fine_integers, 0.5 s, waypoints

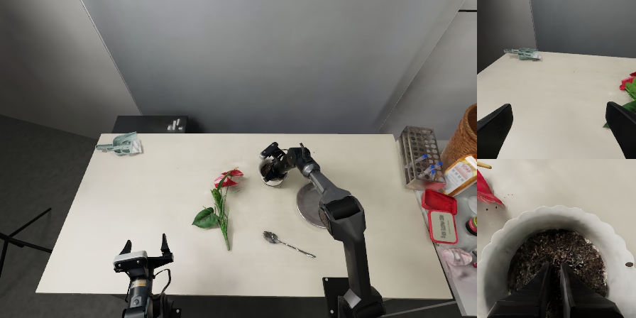R 495 -88 63, 29 28 -91, 69 -72 -1, 10. L 174 327 179, 95 17 -27, 18 -98 2, 100. Camera -83 31 1001, 56 2 -83, 1 -100 -2
49536,-8757,6308,-27172,-10889,-5688,1030,17361,32721,17864,-24208,-2354,-18382,9980

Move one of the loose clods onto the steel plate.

49494,-8618,6072,-27120,-10843,-5607,1632,17363,32719,17871,-24208,-2355,-18385,9980
